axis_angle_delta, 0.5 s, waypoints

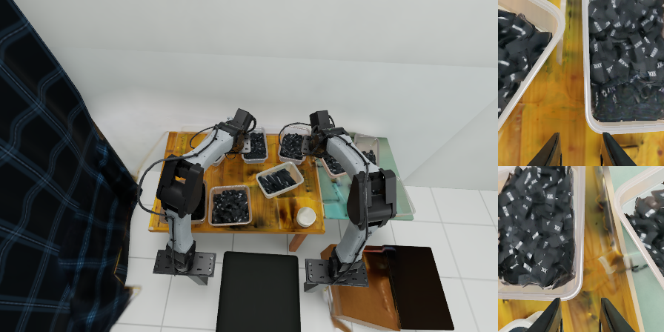R 432 -180 125, 43 2 -90, -16 -98 -10, 26. L 427 107 121, 43 -4 -90, 9 -99 8, 27. Camera -163 42 969, 52 2 -86, 6 -100 1

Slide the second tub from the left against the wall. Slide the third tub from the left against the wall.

right position: 1.5 0.4 0.2; rotation: 0.18 -0.74 -0.64 3.3; gripper: 2.6
left position: 1.6 -1.0 0.2; rotation: -0.28 -0.83 0.47 2.9; gripper: 2.6
